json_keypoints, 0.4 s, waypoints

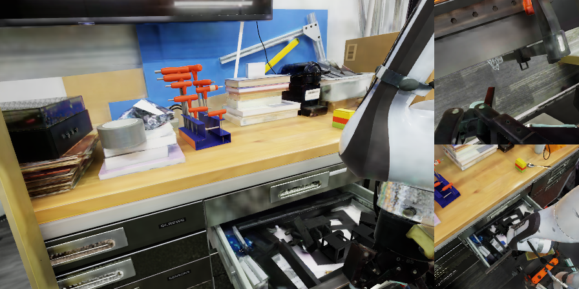R 249 88 175, -20 33 -92, 34 91 25, 88. Camera 98 383 576, 91 -23 -34, -27 -96 -8
{"arm": {"points": [273.2, 48.9, 285.5, 230.7, 39.4, 161.3, 267.3, 137.2, 188.1]}}

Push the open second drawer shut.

{"arm": {"points": [295.2, 54.4, 246.7, 259.0, 51.8, 120.1, 297.0, 147.4, 153.5]}}
